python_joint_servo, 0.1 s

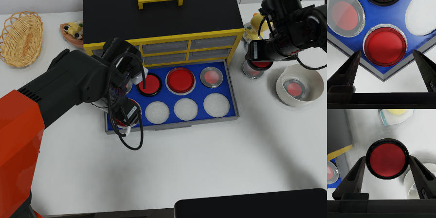R joints 17 119 -99 49 -6 16, 413 -234 69, 33 -1 -94, -2 -100 1, 68. L joints -35 113 -90 57 0 6, 289 133 63, 11 -11 -99, -66 -75 1, 84. Camera 74 50 656, 34 -2 -94, -7 -100 0
right.servo_j([0.291, 2.080, -1.733, 0.862, -0.106, 0.284])
right.gripper.move(0.068)
left.servo_j([-0.608, 1.966, -1.569, 0.987, 0.000, 0.111])
left.gripper.move(0.084)

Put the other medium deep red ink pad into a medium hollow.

right.servo_j([0.292, 2.075, -1.733, 0.857, -0.109, 0.285])
right.gripper.move(0.053)
left.servo_j([-0.599, 1.922, -1.611, 1.062, -0.002, 0.112])
left.gripper.move(0.083)
